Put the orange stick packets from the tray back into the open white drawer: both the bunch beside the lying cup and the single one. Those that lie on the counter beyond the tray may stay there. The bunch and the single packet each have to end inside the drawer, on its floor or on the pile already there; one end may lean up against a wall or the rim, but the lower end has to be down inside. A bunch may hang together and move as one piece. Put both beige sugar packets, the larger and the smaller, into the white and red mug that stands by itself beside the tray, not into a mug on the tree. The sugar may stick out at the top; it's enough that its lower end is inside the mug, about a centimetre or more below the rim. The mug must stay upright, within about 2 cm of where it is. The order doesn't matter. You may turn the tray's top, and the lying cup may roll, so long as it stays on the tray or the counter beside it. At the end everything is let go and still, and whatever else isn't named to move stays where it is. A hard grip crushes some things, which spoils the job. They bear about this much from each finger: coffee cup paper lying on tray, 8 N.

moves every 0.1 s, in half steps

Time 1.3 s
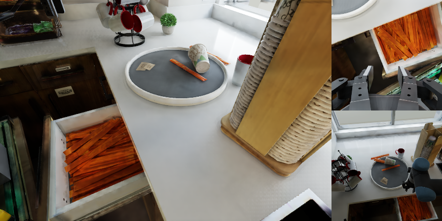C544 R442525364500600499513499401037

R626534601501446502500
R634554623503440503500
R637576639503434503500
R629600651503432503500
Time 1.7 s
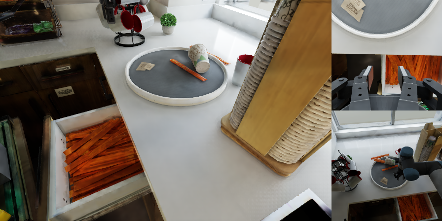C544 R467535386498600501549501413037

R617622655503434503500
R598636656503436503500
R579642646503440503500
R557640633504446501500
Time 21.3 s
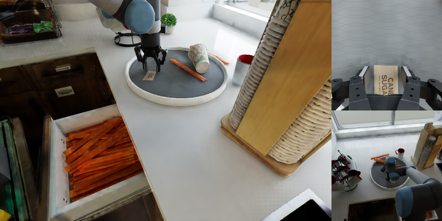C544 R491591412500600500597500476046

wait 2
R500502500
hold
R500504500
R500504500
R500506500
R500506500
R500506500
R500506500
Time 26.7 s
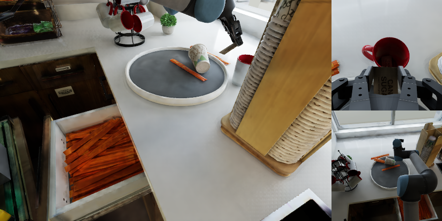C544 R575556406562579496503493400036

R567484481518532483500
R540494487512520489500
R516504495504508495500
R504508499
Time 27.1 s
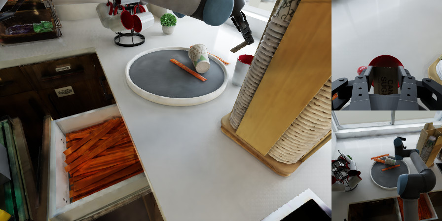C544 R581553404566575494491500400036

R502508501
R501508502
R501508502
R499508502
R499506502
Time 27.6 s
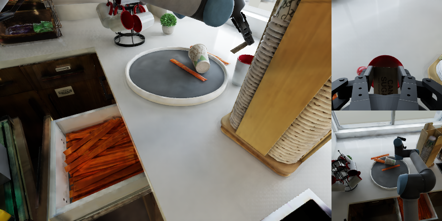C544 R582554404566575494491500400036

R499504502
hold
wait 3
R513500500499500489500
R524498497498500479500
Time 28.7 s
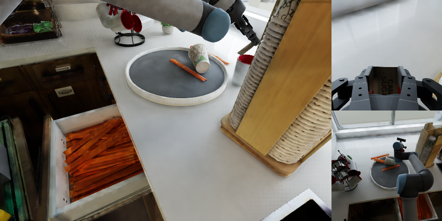C544 R588554403578562493491500400036

R526508498497500476500
R521520500498500480500
R513522500500500487500
R506524500500500492500
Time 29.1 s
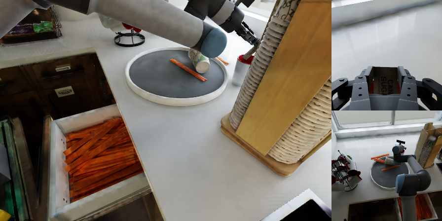C544 R591557403585552492490500400036

R502524501
R500532500499498496500
R500526500
R500526500
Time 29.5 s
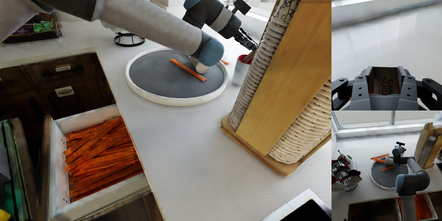C544 R591561403586550492491500400036

R500530500499500498500
R500534500
R498526499
R498528499501500498500
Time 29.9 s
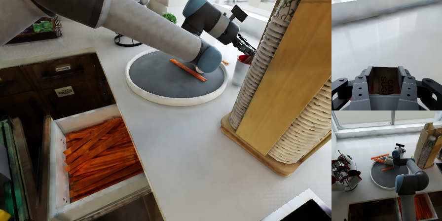C544 R591566403587549492491500400036

R498530499
R498536499499500496500
R498528499
R498518499
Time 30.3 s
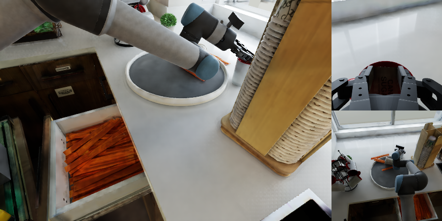C544 R591571403588547492491500400036

R500508500
R500502500500500500508
R500502500500500500508
R498502499500500500508
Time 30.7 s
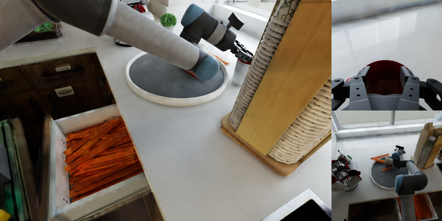C544 R591571403588547492491500400044

R498502499
R493482502
R487462502
R477436507498498501500
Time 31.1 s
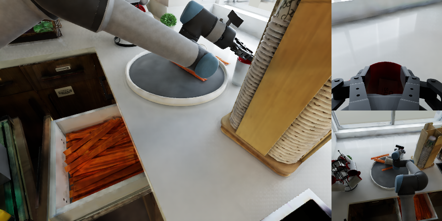C544 R590568404588547492491500400045

R473424513497496503500
R470430522494490505515
R473442527492486506515
R481466519495490503513
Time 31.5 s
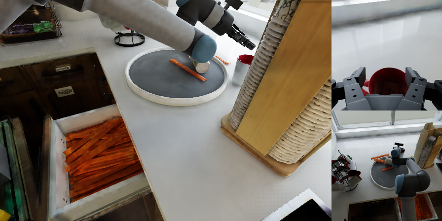C544 R585558407587550495497496400059

R493480508
R498492501
R500492500
R500492500
R500492500
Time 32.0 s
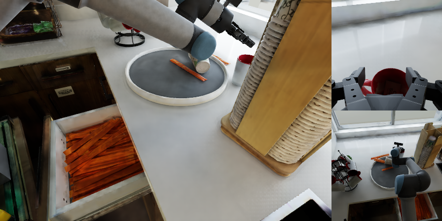C544 R584557408587550496498495400060

R500494500
R500496500
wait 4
R499500504498498501500
R499506516489492507500
R498514533481484513500
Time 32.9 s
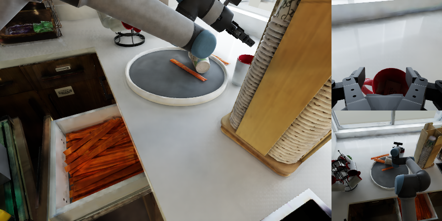C544 R584556409586552496501492400060

R494520553471474520500
R488530565465464525500
R478538577457456531500
R470544585454450534500
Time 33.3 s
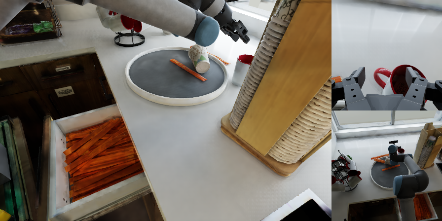C544 R582560421576565502526471408060

R458546590451444537500
R447546590451438537500
R436542587453434538500
R426538584457430539500
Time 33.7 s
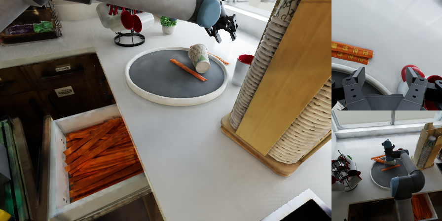C544 R572567437557582506566458438060

R418534575461432538500
R414530568465432537500
R411526558469436534500
R413520551475440532500
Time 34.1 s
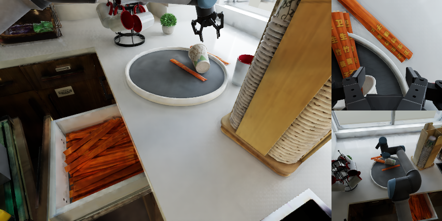C544 R556570448534594506593468481060

R421516540479448527500
R434512532485458522500
R449510524488468517500
R466510515495480511500
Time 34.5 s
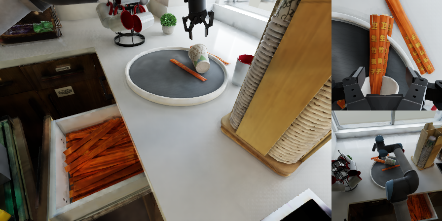C544 R545570454520598504598480508060

R485512508498492506500
R495512503
R499506502
R498508501
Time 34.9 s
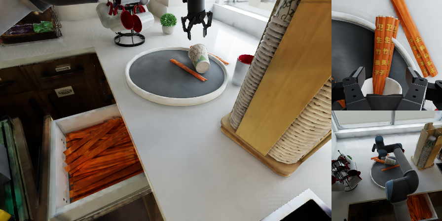C544 R543571454518598504598482510060

R499506502
R499506502
R500504500
R498504499
hold
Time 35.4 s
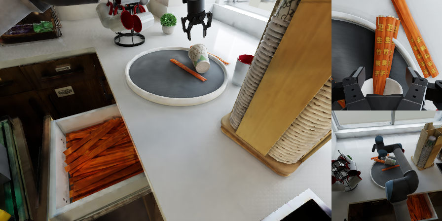C544 R543571454518598504598482510060

hold
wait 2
R504542501498504501500
R506618500496516505500
R507650498496520507500
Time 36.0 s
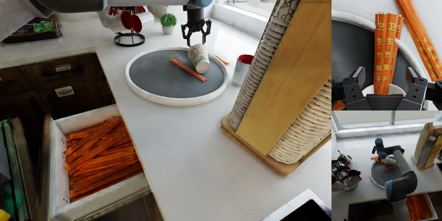C544 R544583454516599502599484505060

R503598497497514503500
R501534498
hold
hold
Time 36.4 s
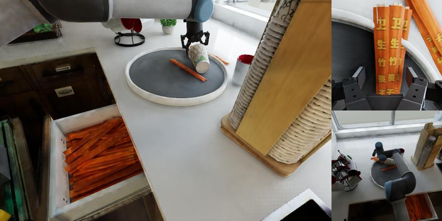C544 R544591454516599500599484501060

hold
R501502498500500500460
R501500498500500500460
R500500500500500500460
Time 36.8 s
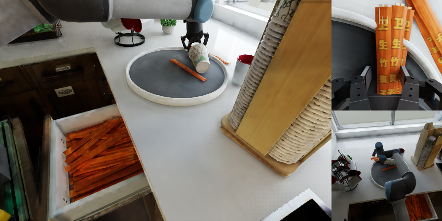C544 R544591454516599500599484501035

R499494498500500500460
R501496498500500500472
R499496498500500500476
R500482519506500495477
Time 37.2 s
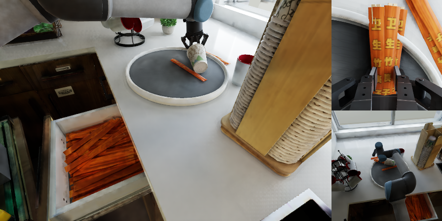C544 R544591454516599500599484501023

R501466538512500489477
R501446565521500486490
R501434580528498484490
R500426590534498485490
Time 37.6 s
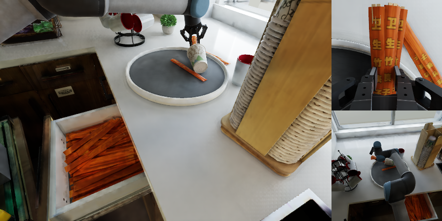C544 R544583466524596514597476499023

R499420592536496484490
R494414582534496485490
R490406574533494487490
R473402525519494493490
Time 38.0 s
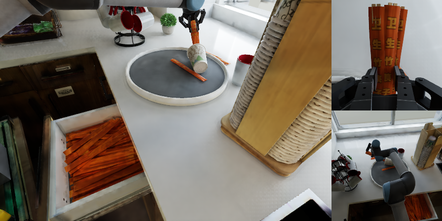C544 R543569480531589533595468496023

R461404484509492499490
R453406448498492501490
R458410441495490503490
R463424443493492504490
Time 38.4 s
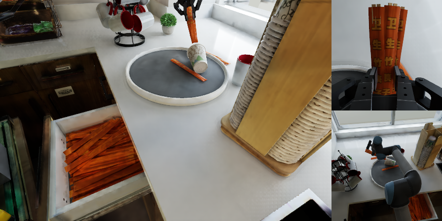C544 R535553472528590534595470501023

R470438449493494502490
R484464470
R494480486
R501494496
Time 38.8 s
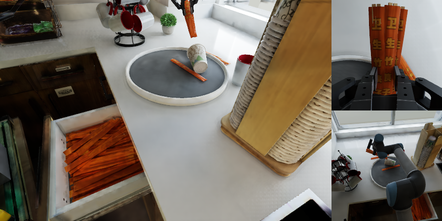C544 R532548468527591533595470504023

R501494496
R503494497
R503494497
R503494497
R501496498
hold
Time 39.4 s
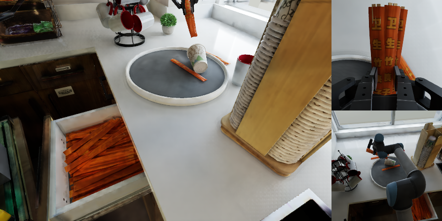C544 R532547468527591533595470504023

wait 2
R502500494
R502502480498498501490
R505504458
R506506433494496500490
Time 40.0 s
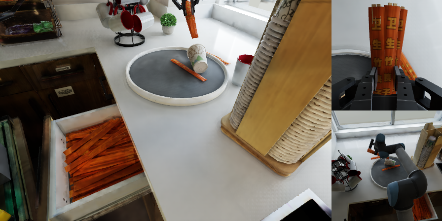C544 R532548463526591532595471505023

R505508408492496500490
R501510387487494500490
R494514369487494500490
R486518354485492500490
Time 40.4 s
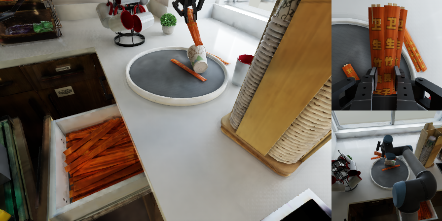C544 R532550441525593526595472511023

R476522340485492502490
R462526331485490502490
R445532324484490504490
R429536321484490504490
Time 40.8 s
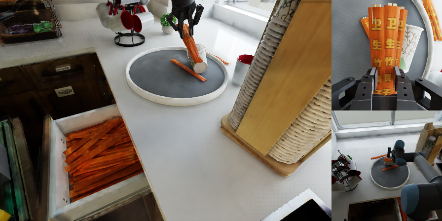C544 R524556410521596518595475519023

R414540323484490505490
R397546324483488507490
R384550333485488508490
R373554342487488509490
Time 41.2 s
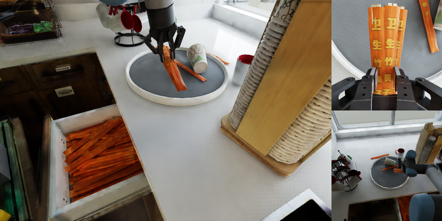C544 R504564378516598510594482528022

R363558355489488509490
R357558368489486509490
R354560384491488510490
R355560399491488510490
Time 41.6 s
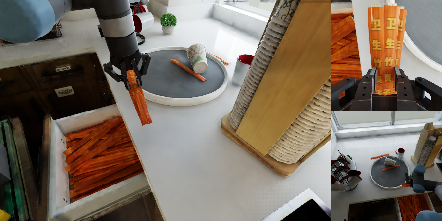C544 R477575355509600504592490537022

R361558413493490510490
R369554428495490509490
R382550443495492509490
R396544456496492507490
